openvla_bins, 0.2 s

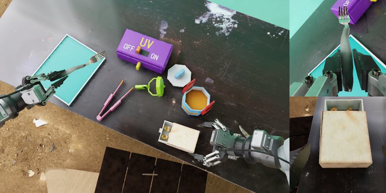R 147 129 812, -67 -2 74, 33 -90 27, 88. L -242 -66 811, 61 -51 61, 44 86 28, 15. Camera 863, 0 -29 -96

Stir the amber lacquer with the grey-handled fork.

128 128 128 128 128 128 221 109 127 139 116 143 106 0
